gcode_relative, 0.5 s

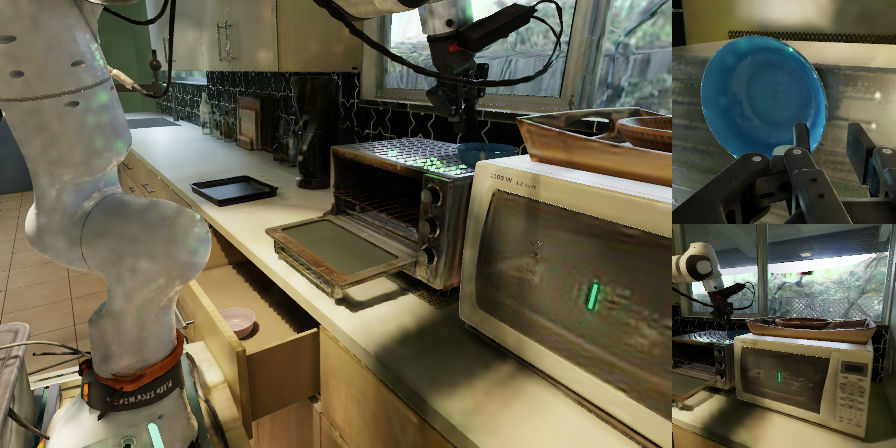R 594 26 593, 36 3 -93, -93 -11 -36, 30. Camera 20 -596 685, 42 84 -34, 90 -44 0

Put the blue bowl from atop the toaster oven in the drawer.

G91 G1 X14.4 Y1.5 Z-49.5 A0.0 B0.0 C0.0 S26.9
